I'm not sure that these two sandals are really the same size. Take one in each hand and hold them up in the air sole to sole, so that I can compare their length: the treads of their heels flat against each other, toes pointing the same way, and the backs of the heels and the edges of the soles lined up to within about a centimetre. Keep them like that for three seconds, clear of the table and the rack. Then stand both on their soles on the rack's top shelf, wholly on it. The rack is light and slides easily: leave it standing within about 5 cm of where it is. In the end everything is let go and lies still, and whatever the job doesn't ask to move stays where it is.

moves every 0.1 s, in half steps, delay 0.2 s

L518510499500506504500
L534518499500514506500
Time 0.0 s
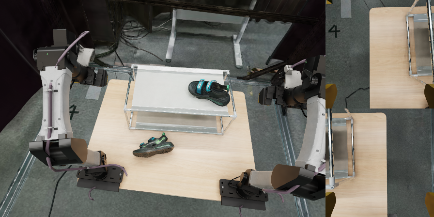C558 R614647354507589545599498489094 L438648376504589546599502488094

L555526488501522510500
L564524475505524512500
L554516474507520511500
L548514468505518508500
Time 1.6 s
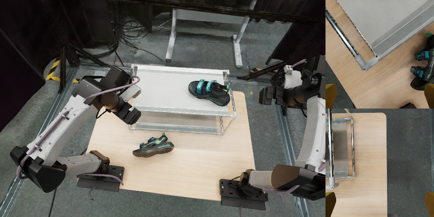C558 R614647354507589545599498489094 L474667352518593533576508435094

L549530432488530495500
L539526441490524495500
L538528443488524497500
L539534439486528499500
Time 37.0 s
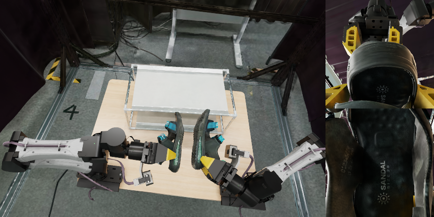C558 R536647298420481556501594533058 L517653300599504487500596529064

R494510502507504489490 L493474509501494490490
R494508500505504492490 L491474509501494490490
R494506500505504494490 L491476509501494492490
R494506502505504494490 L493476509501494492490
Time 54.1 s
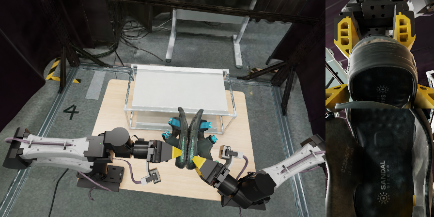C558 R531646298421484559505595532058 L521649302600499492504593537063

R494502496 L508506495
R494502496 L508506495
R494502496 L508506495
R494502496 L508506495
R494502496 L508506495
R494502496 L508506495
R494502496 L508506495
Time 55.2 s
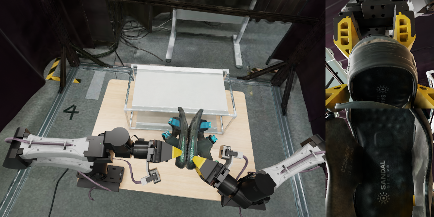C558 R531646298421484559505595532058 L521649302600499493504593537063

R494502496 L508506495
R494502496 L508506495
R494502496 L508506495
R494502496 L508506495
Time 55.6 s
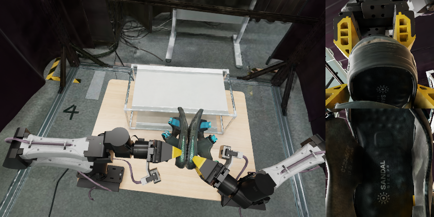C558 R531646298421484559505595532058 L521649302600499493504593537063

R494502496 L508506495
R494502496 L508506495
R494502496 L508506495
R494502496 L508506495
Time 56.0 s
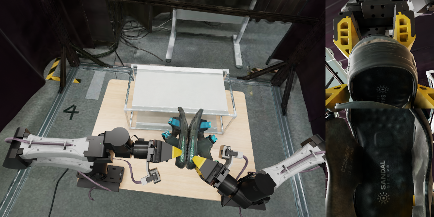C558 R531646298421484559505595532058 L521649302600499493504593537063

R494502495 L508506495
R494502495 L508506495
R494502495 L508506495
R494502495 L507506493
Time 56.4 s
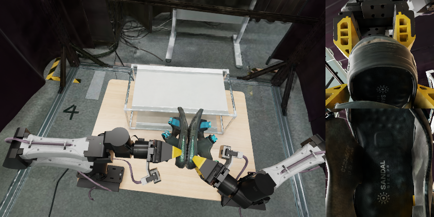C558 R531646298421484559505595532058 L521649302600499493504593537063

R494502495 L508506495
R494502495 L508506495
R494502495 L508506495
R494502495 L508506495
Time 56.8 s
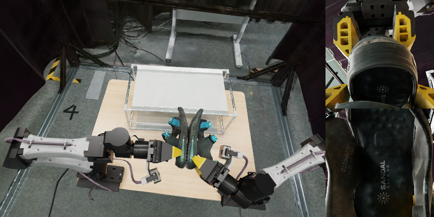C558 R531646298421484559505595532058 L521649302600499493504593537063

R494502495 L508506495
R494502495 L508506495
R494502495 L508506495
R494502495 L508506495
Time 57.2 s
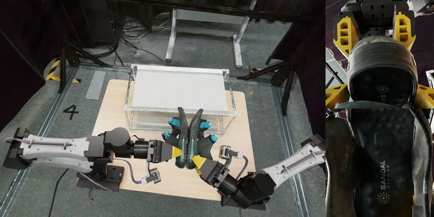C558 R531646298421484559505595532058 L521649302600499493504593537063

R494502495 L508506495
R494502495 L507506493
R494502495 L508506495
R494502495 L508506495
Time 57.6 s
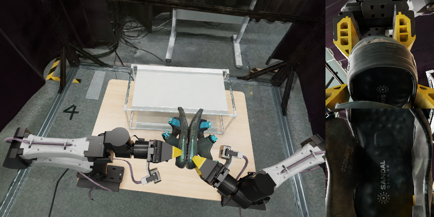C558 R531646298421484559505595532058 L521649302600499493504593537063

R514514497504500494490 L484504497498504502490
R534526499507502489490 L462504501496504502490
R529520510511506485490 L455480514492498503490
R514516523516510481490 L456444532492490497490
R498510526518512478490 L463416543489486493490
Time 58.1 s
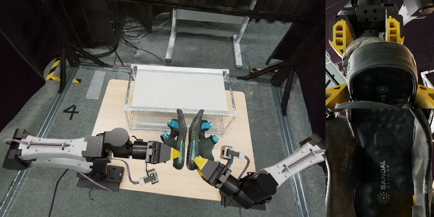C558 R533646298420484558505594533058 L519652302600503492500593536063

R498498520513508487490 L473412532493490489490
R490496523515506483490 L471416538492486495490
R480510530520508470490 L466428549488480505490
R480510526516506475490 L469434545490480503490
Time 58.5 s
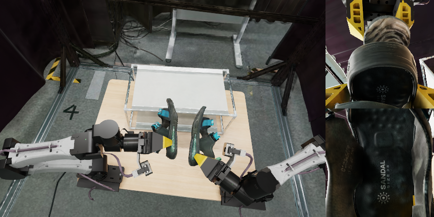C558 R533647301422488561516591539058 L513645309600504500497594533063

R480506530516506473490 L470434549488478503490
R483506541517510466490 L466448557485474513490
R488506553517512461490 L461450565484468519490
R491504557515512461490 L457444562483468517490
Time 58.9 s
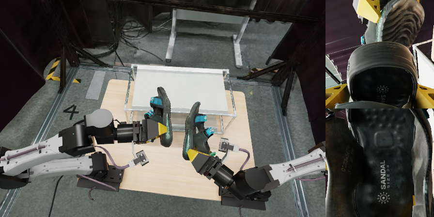C558 R530649307424496565534582545058 L508640317598513513484595527063

R495502561511510461490 L456448558485466517490
R499504562507510461490 L456456558485466519490
R505504562505510459490 L459464560486466523490
R509502563503508460490 L459470562486466525490
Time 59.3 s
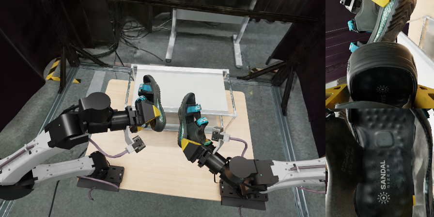C558 R528651317430510571557568546058 L500636327591531529464592513063

R515500565501508460490 L465474559486470527490
R519502565499508460490 L468478557486472527490
R525498564497508462490 L477482558486476529490
R529498566495508460490 L481488558486478531490
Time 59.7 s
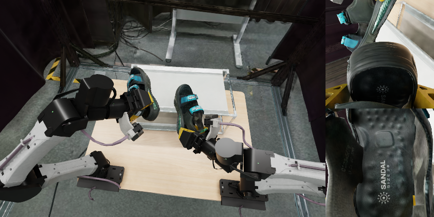C558 R529655329440529575576550541058 L494635336576552539446584494063

R537498565493506460490 L487494563486480531490
R539498565491504461490 L492500569485482533490
R545496563489502463490 L498508574485484533490
R545496563487500463490 L506516580485486533490
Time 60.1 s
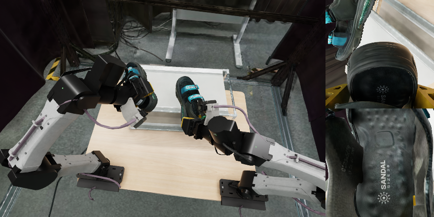C558 R534656340454548575588533533058 L491636345559571538432569476063

R531494540492498477490 L505510556492490523490
R529494536492496479490 L506510554495494518490
R537496537488496477490 L508512554494494521490
R540496543490498477490 L513518557492496521490
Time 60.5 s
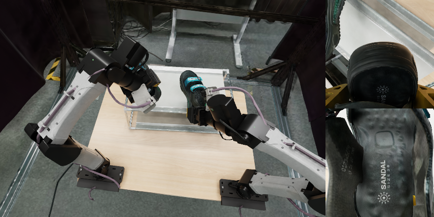C558 R541657350465563570594519529058 L494641356541585532422551464063

R540496543490496477490 L519534559492496521490
R543498541486494477490 L519536559492498521490
R544498545486494479490 L519534557493498519490
R544502545486492481490 L526542554493500519490
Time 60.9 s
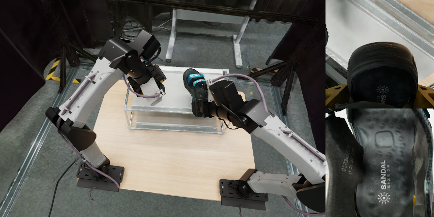C558 R547658357473573562595511528058 L498647365531591526417539460063

R544506545484488481490 L530546548493502519490
R544508543484488481490 L531546540493504519490
R542516545485486483490 L533548537493504519490
R544522547483484485490 L535552535493506517490
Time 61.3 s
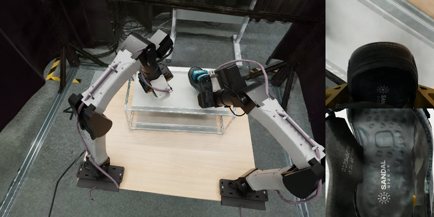C558 R554660365480583553596505529058 L503655373521596521414528458063

R530516530489486491490 L524534522497504512490
R519530516493488493490 L513532513495504512490
R510538505498490494490 L509526507495504510490
R510540503498494496490 L508520505497504508490
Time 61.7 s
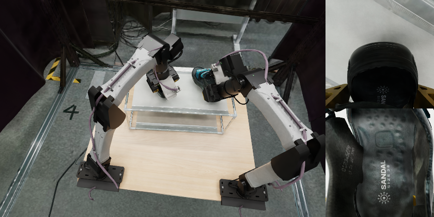C558 R560664372483588543594502533058 L509665379513598515411519458063

R514544495496498494490 L504528500495502510490
R513534491 L500528496493502511490
R511526491500500496490 L498530494493502511490
R511520491 L496530494493502511490
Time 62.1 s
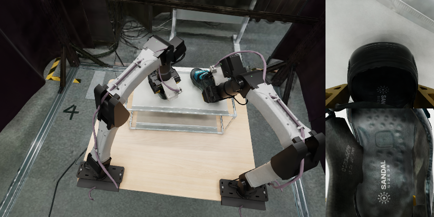C558 R560667374481588543593502537058 L510669380510599513410514458063

R513522489 L496524494496502506490
R513520489 L498514496
R513518489 L496504494502502502490
R511510493 L498502496
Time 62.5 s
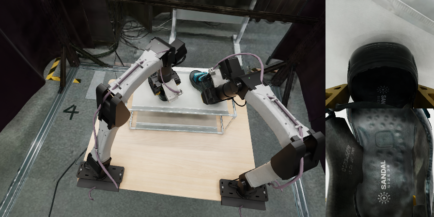C558 R560670374481589542593502537058 L510672380508599511410511458063

R510504499502504498490 L498504496500502502490
R510502501 L500508496
R510502501502504500537 L498508498498502504531
R510502501502504498537 L498508496498502504531
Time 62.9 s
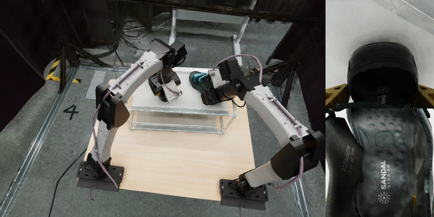C558 R560671374481589542593502537058 L510673380508599511410512458063

R508502499502504498528 L500508496498502504522
R510504495 L498508496
R510504495 L498508494
R510504495 L500508494
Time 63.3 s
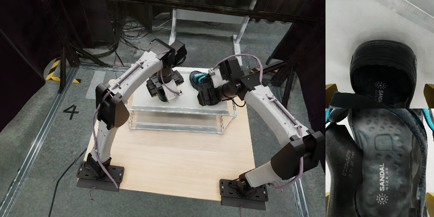C558 R560671375481588543593502537093 L510673381508599512410512458092

R510504495 L500508494
R510504495 L500508494
R510504495 L500508494
R510504495 L500508494
R508504495 L498508496
R508504497 L498508498
R508504497 L498506500
R508504497 L498506500
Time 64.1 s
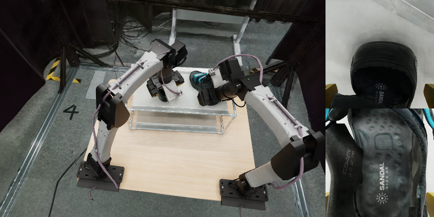C558 R560671374481588543593502537093 L510673380508599512410512459092

R508504497 L500506500
R508504497 L498506500
R506502498 L498506498
L498504498
L498506498
L498504498
